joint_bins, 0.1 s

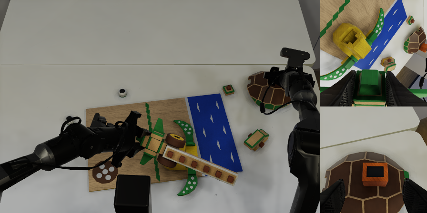R joints -7 122 -91 -6 19 9, 567 -377 134, 72 -11 -69, -18 -98 -3, 60. L joints -43 79 -53 -10 23 -91, 274 41 207, 47 -54 -70, 65 -33 69, 30. Camera -239 -34 1082, 58 3 -82, 6 -100 0

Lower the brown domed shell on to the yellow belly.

128 128 129 128 128 128 158 128 128 128 128 128 128 0
